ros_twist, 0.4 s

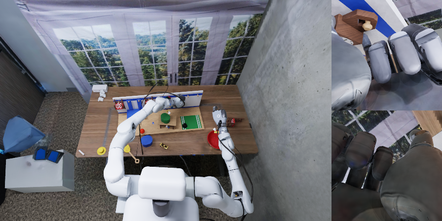R 575 -395 263, 72 -38 -58, -65 -8 -76, 42, tips -59 -132 244, -56 -183 245, -21 -128 155, -1 -126 152, 16 -134 143. L 752 -110 176, 90 9 -42, 13 -99 6, 44, tips -76 147 217, -76 202 217, -33 154 119, -11 157 116, 4 170 108. Camera -157 -15 1381, 55 0 -83, 1 -100 0

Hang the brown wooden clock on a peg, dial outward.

right_twist: {linear: {x: 0.000, y: 0.000, z: 0.000}, angular: {x: 0.00, y: 0.00, z: 0.00}}
right_gripper: {position: 0.044}
right_thumb: {thumb_x: 0.000, thumb_y: 0.000, thumb_z: 0.000}
right_index: {index_x: 0.000, index_y: 0.000, index_z: 0.000}
right_middle: {middle_x: 0.000, middle_y: 0.000, middle_z: 0.000}
right_ring: {ring_x: 0.000, ring_y: 0.000, ring_z: 0.000}
right_little: {little_x: 0.000, little_y: 0.000, little_z: 0.000}
left_twist: {linear: {x: 0.000, y: 0.000, z: -0.001}, angular: {x: 0.00, y: 0.02, z: 0.01}}
left_gripper: {position: 0.045}
left_thumb: {thumb_x: 0.000, thumb_y: 0.000, thumb_z: 0.000}
left_index: {index_x: 0.000, index_y: 0.000, index_z: 0.000}
left_middle: {middle_x: 0.000, middle_y: 0.000, middle_z: 0.000}
left_ring: {ring_x: 0.000, ring_y: 0.000, ring_z: 0.000}
left_little: {little_x: 0.000, little_y: 0.000, little_z: 0.000}
